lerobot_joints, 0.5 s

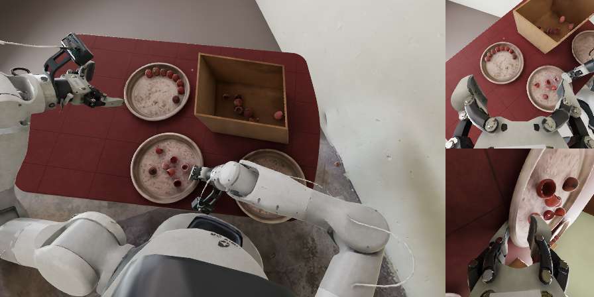R joints -7 -81 -21 -97 -105 -34 -6, 282 187 20, -8 62 -78, -11 77 63, 30. L joints 129 -30 -162 -117 -8 -20 -77, 355 446 329, 73 -32 -61, -39 -92 1, 126. Camera 151 17 899, 29 14 -95, 44 -90 0
{"right_j1.pos": -7.1, "right_j2.pos": -80.8, "right_j3.pos": -20.7, "right_j4.pos": -96.7, "right_j5.pos": -104.6, "right_j6.pos": -34.3, "right_j7.pos": -6.2, "right_grip.pos": 24, "left_j1.pos": 128.6, "left_j2.pos": -29.8, "left_j3.pos": -162.0, "left_j4.pos": -116.5, "left_j5.pos": -8.4, "left_j6.pos": -20.1, "left_j7.pos": -76.7, "left_grip.pos": 100}

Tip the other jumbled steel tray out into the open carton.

{"right_j1.pos": -7.2, "right_j2.pos": -80.6, "right_j3.pos": -21.7, "right_j4.pos": -96.3, "right_j5.pos": -105.0, "right_j6.pos": -34.0, "right_j7.pos": -7.2, "right_grip.pos": 0, "left_j1.pos": 128.6, "left_j2.pos": -29.8, "left_j3.pos": -162.0, "left_j4.pos": -116.5, "left_j5.pos": -8.4, "left_j6.pos": -20.1, "left_j7.pos": -76.7, "left_grip.pos": 100}
